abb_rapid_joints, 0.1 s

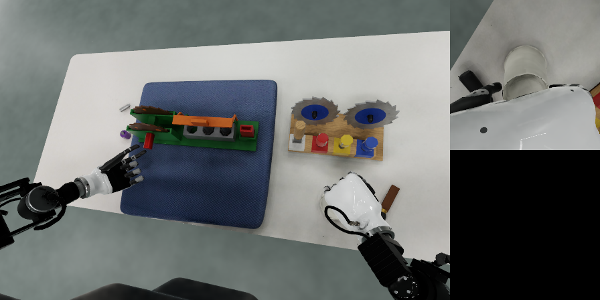R joints 57 -65 -21 121 -128 0 -27, 284 -270 86, 0 0 -100, 77 64 0, 57, tips -36 105 225, -28 178 203, -40 120 159, -60 125 150, -80 130 142. L joints -37 69 -10 -112 -46 23 1, 356 248 120, 86 -49 -11, -1 21 -98, 49, tips 36 112 226, 30 177 207, 41 123 159, 61 128 151, 82 135 145. Camera 228 -136 745, 22 23 -95, 14 -97 -20
T_ROB_R: MoveAbsJ [57.2,-65.2,-21.2,120.9,-128.4,0.4,-27.0], vmax, fine, tool0;
T_ROB_R: g_MoveTo 56.8;
T_ROB_R: Set_thumb [-35.7,104.9,225.2];
T_ROB_R: Set_index [-28.0,177.6,203.3];
T_ROB_R: Set_middle [-39.5,119.9,158.6];
T_ROB_R: Set_ring [-60.1,124.9,150.0];
T_ROB_R: Set_little [-80.2,129.9,142.0];
T_ROB_L: MoveAbsJ [-36.9,69.3,-9.8,-112.4,-45.6,22.9,0.8], vmax, fine, tool0;
T_ROB_L: g_MoveTo 48.9;
T_ROB_L: Set_thumb [35.8,112.1,225.5];
T_ROB_L: Set_index [29.8,176.8,207.1];
T_ROB_L: Set_middle [41.0,122.8,159.3];
T_ROB_L: Set_ring [61.4,127.9,151.2];
T_ROB_L: Set_little [81.8,134.7,144.8];

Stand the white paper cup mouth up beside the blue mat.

T_ROB_R: MoveAbsJ [57.6,-65.8,-21.1,121.5,-128.2,0.6,-26.8], vmax, fine, tool0;
T_ROB_R: g_MoveTo 54.5;
T_ROB_R: Set_thumb [-35.7,104.8,225.2];
T_ROB_L: g_MoveTo 54.1;
T_ROB_L: Set_thumb [35.9,112.9,225.4];
T_ROB_L: Set_index [29.9,176.2,207.2];
